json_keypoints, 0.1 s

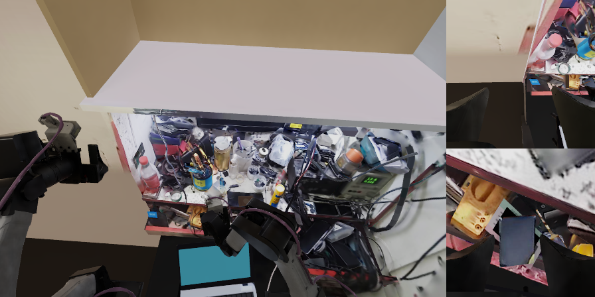R 299 -5 -71, 75 28 -59, 35 -93 1, 62. L 268 351 326, 84 0 -54, 0 -100 1, 87. Camera -80 -44 823, 67 2 -74, 6 -100 3
{"right": {"points": [208.2, -38.5, 0.5, 284.3, 33.1, -71.2, 313.2, -43.2, -70.2]}, "left": {"points": [166.3, 351.4, 389.9, 267.8, 297.5, 326.2, 267.3, 404.5, 324.8]}}

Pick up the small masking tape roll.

{"right": {"points": [207.7, -35.5, 38.3, 286.1, 37.3, -29.4, 314.2, -38.7, -30.1]}, "left": {"points": [166.3, 351.4, 390.0, 267.9, 297.5, 326.4, 267.4, 404.5, 325.0]}}
